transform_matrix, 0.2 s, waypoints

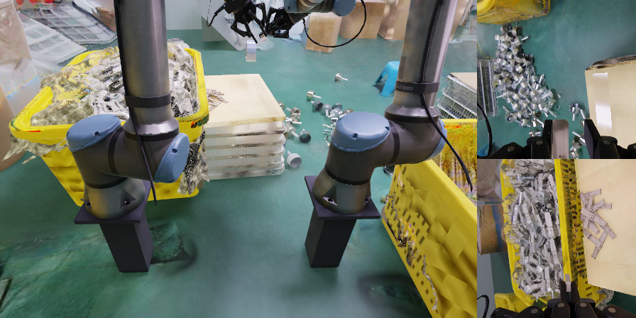R 577 -130 571, 1 81 -58, -2 -58 -81, 3. L 505 -114 582, -2 -57 -82, 0 82 -57, 35. Camera -561 5 844, 80 -4 -60, -4 -100 1
right matrix: 1.000 -0.016 0.015 0.577 -0.021 -0.585 0.811 -0.130 -0.004 -0.811 -0.585 0.571; gripper: 0.003
left matrix: -1.000 0.001 -0.019 0.505 0.012 0.818 -0.575 -0.114 0.015 -0.575 -0.818 0.582; gripper: 0.035

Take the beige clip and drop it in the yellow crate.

right matrix: 0.989 -0.090 0.118 0.577 -0.148 -0.651 0.744 -0.219 0.010 -0.753 -0.658 0.563; gripper: 0.000
left matrix: -1.000 0.000 -0.020 0.505 0.012 0.818 -0.574 -0.114 0.016 -0.575 -0.818 0.582
